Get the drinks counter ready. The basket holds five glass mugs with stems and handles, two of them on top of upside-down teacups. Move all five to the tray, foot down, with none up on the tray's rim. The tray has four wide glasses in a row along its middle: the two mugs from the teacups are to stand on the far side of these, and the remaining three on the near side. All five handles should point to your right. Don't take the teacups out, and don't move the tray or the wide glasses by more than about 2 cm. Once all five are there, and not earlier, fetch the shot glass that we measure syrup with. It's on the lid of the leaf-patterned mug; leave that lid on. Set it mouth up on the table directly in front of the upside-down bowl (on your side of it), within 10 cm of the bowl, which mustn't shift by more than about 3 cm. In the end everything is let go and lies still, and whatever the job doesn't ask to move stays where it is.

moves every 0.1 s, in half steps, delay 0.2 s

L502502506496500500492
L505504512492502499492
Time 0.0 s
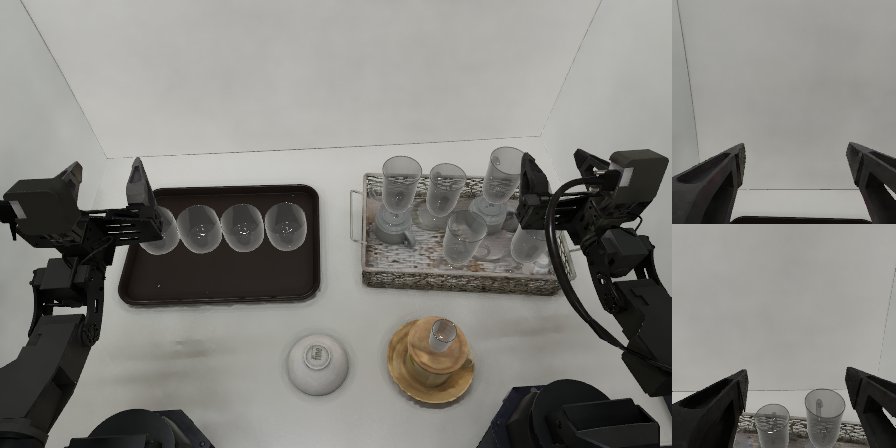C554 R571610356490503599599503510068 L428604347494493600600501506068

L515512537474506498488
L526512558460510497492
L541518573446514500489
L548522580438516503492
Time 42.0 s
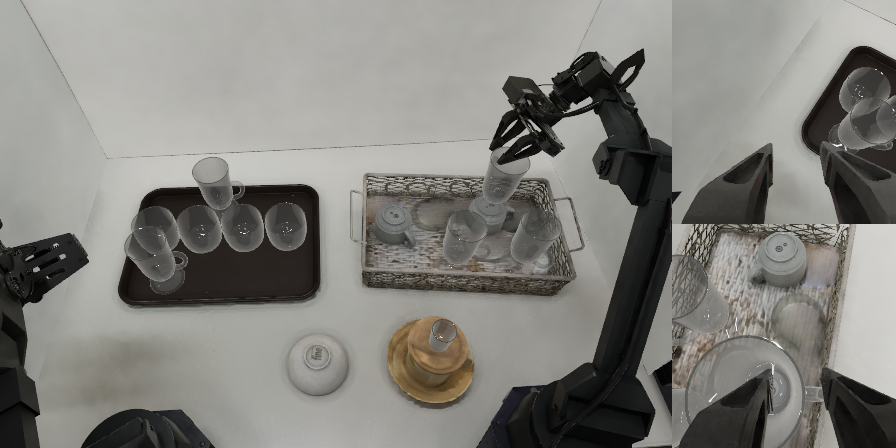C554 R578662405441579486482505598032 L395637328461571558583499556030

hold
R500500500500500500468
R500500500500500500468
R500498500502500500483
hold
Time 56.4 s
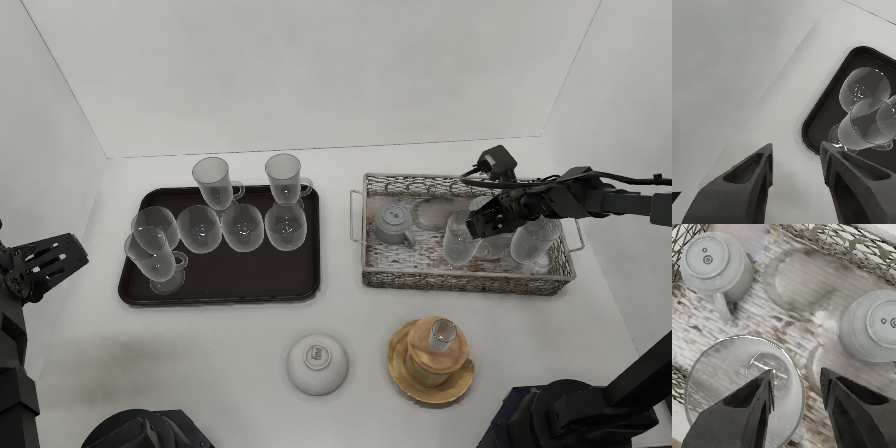C554 R566677376472586542588505547031 L395637328461571558583499556030

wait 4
R500498502500500500470
R500498502500500500470
R500498500500500500483
hold
hold
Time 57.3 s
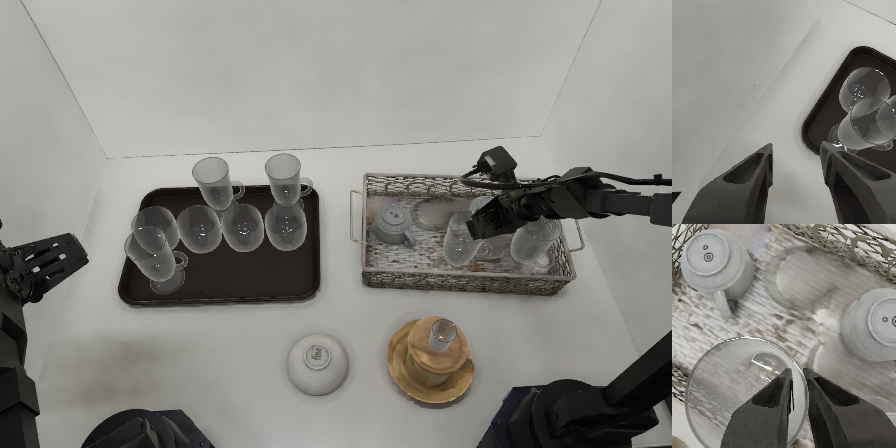C554 R566677375472586542588505548005 L395637328461571558583499556030

hold
R500484502
R500468502
R500428504
R499392510
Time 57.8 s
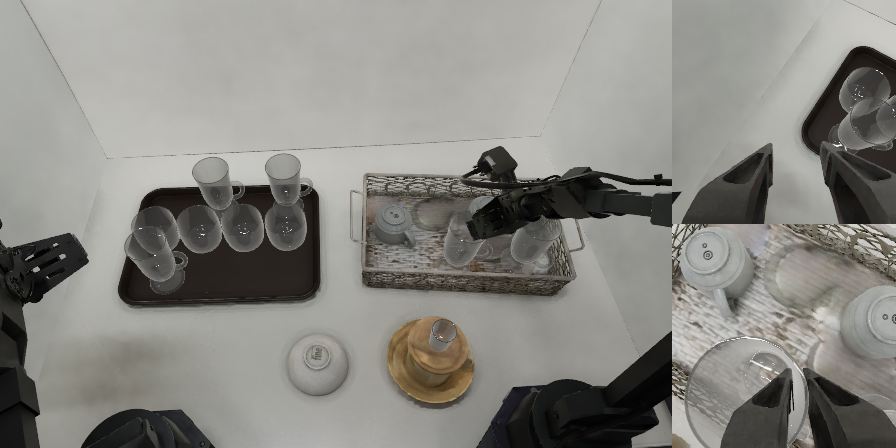C554 R566677375472587541588506547005 L395637328461571558583499556030

R499372514506498498496
R499372512506496498496
R499392512506496498496
R497410510506498498496
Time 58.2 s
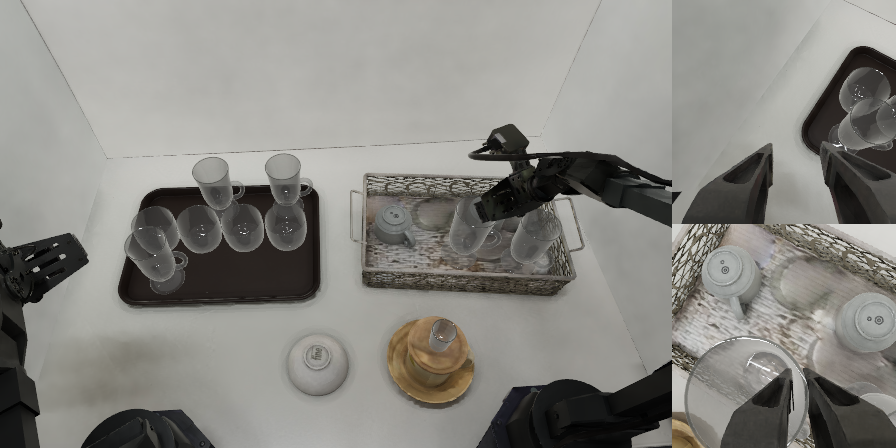C554 R567662374472588539588507546005 L395637328461571558583499556030

R497440512506500498496
R495462512506500500496
R495476512506498500496
R493480512506498500496
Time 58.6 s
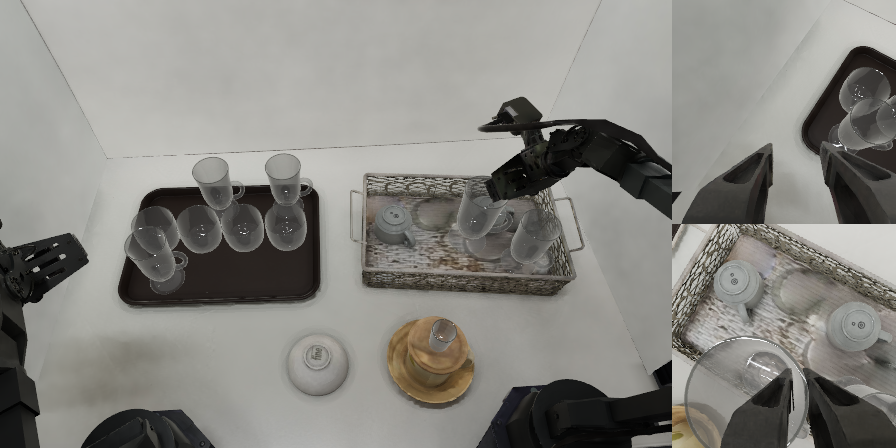C554 R567651374473588539588506547005 L395637328461571558583499556030

R495480512506500500496
R495480512506500500496
R493484510
R494490506
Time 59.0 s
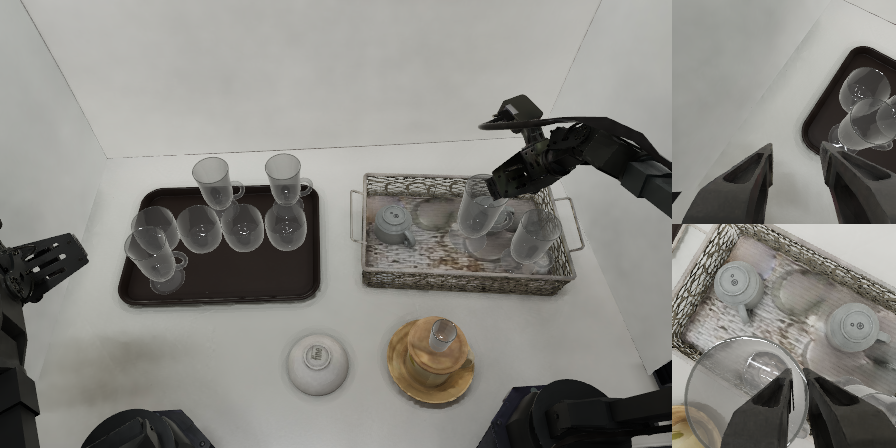C554 R567650375473588540588506547005 L395637328461571558583499556030

R496494504
hold
hold
hold
